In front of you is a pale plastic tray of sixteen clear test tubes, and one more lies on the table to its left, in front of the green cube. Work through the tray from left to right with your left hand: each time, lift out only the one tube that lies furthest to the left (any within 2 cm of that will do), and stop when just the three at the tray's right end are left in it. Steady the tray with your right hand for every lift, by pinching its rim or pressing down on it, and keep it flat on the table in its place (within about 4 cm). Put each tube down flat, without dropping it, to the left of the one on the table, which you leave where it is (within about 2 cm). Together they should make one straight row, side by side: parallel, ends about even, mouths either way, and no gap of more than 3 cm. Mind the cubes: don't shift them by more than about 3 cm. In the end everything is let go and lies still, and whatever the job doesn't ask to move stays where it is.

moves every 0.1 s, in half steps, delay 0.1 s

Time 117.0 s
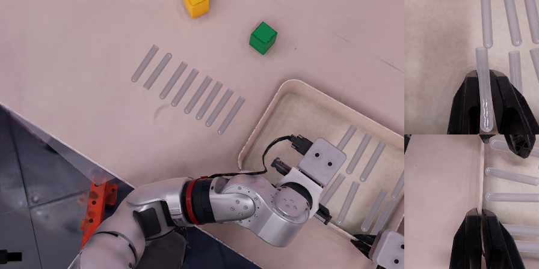C575 R558719268436564542545487588004e577683205 L546722295544576547579491440011e484700278

L492482498
L484484509
L466482526501502497490
L454480537503500496490
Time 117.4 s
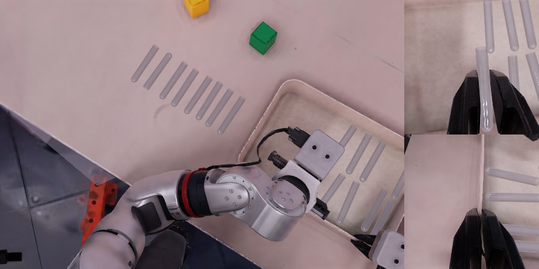C575 R558719269436564542545487588004e577683205 L543718297545576547579490440011e483699280

L449480540
L450480537501502493490
L448482538501502493490
L448484538501502493490
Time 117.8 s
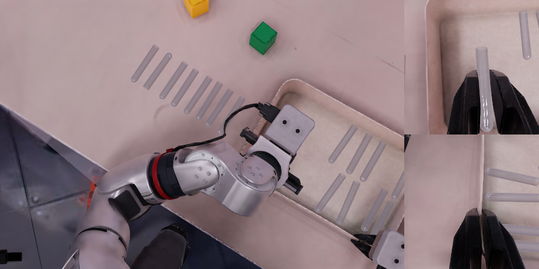C575 R558719269436564542545487588004e577683205 L533715306544575550581491442011e474697284

L447488541
L444492540498502497490
L443494541
L443500541498500497490
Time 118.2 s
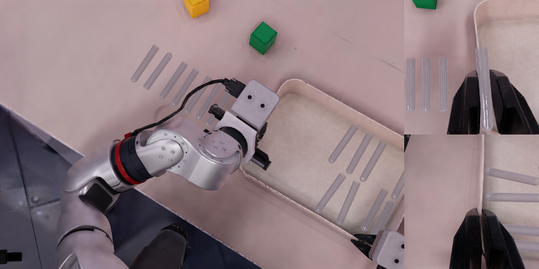C575 R558719269436564542545487588004e577683205 L522714314545574551581491442011e463694285

L439506543
L437506544497498499490
L435504548
L435508548497496499490
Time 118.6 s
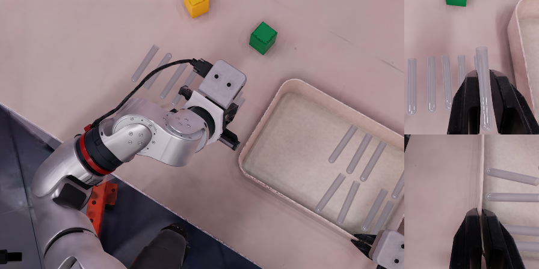C575 R558719269436564542545487588004e577683205 L511715321545574549581489442011e454690285

L435510548
L433508549
L430508551500496500490
L430508551
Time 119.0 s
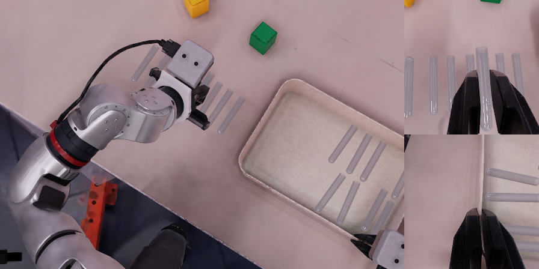C575 R558719269436564542545487588004e577683205 L500717329545575549581488443011e447686283

L430508551498496501490
L429508553
L431508550498494501490
L454508532
